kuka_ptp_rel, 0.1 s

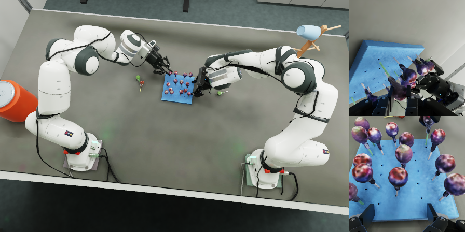R joints -3 42 46 -121 86 175 -142, 433 -80 21, 5 67 -74, 100 -7 1, 84. L joints -15 45 -10 -97 -66 113 -2, 497 69 88, -38 -81 -44, 55 -58 60, 23. Camera -200 -5 1206, 34 2 -94, 9 -100 2

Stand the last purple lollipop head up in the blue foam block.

R: GRIP(84.9)
L: PTP_REL {A1 0.00, A2 0.04, A3 -0.01, A4 -0.06, A5 -0.03, A6 0.05, A7 0.10}
L: GRIP(0.5)
